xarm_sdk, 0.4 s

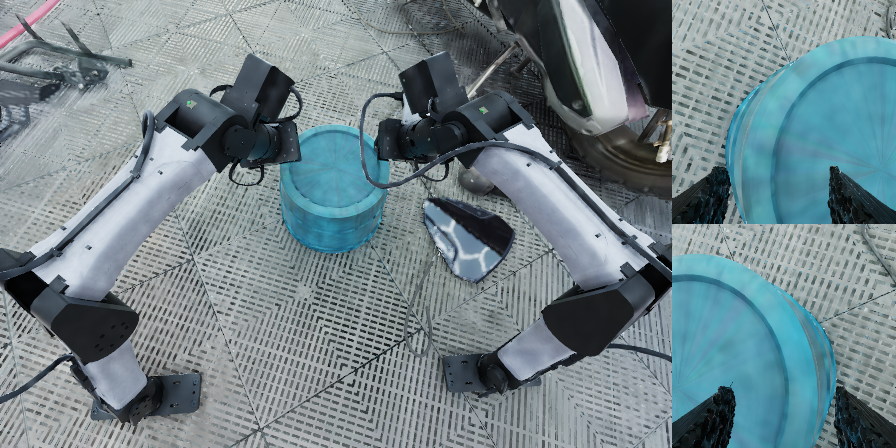R 420 -144 238, 50 20 -84, 3 -97 -22, 51. L 420 64 239, 49 -21 -84, -1 -97 24, 50. Camera 50 6 744, 39 -6 -92, -6 -100 4
right.set_servo_cartesian([420.1, -143.7, 238.4, -165.2, -29.6, -5.9])
right.set_gripper_position(458)
left.set_servo_cartesian([420.0, 64.0, 238.9, 164.4, -28.9, 6.9])
left.set_gripper_position(456)

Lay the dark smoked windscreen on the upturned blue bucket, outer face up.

right.set_servo_cartesian([420.9, -143.2, 237.4, -165.5, -29.2, -5.8])
right.set_gripper_position(467)
left.set_servo_cartesian([419.7, 62.9, 236.8, 164.7, -28.6, 6.6])
left.set_gripper_position(466)
